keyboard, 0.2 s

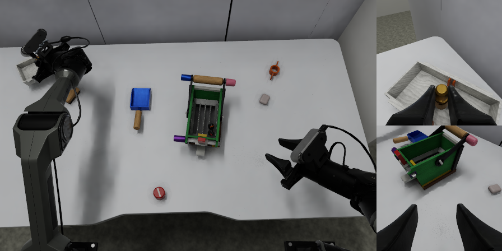R 211 701 239, -63 52 57, 68 0 74, 46. L -462 779 559, -75 51 41, 48 -1 88, 16. Camera 853, -1 92 40, 100 1 0

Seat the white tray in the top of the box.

L> d3 r41 w2 x16
